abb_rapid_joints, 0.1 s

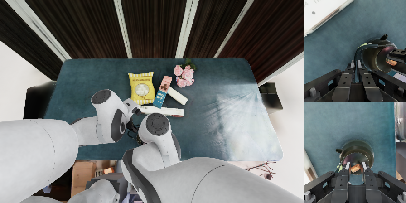R joints 31 -3 17 -160 27 165 80, 286 44 89, 4 18 -98, -98 21 0, 21. L joints -13 -3 -7 -161 -28 152 0, 327 114 71, -12 -18 -98, -62 -75 22, 5. Camera 183 -10 775, 40 3 -92, 4 -100 -2
T_ROB_R: MoveAbsJ [31.2,-2.7,16.9,-160.3,26.6,165.5,79.6], vmax, fine, tool0;
T_ROB_R: g_MoveTo 20.8;
T_ROB_L: MoveAbsJ [-12.8,-3.0,-6.7,-160.9,-28.0,152.2,0.0], vmax, fine, tool0;
T_ROB_L: g_MoveTo 5.0;

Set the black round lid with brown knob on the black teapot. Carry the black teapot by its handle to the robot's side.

T_ROB_R: MoveAbsJ [31.5,-2.4,17.0,-160.4,27.3,166.0,79.1], vmax, fine, tool0;
T_ROB_R: g_MoveTo 0.4;
T_ROB_L: g_MoveTo 0.0;
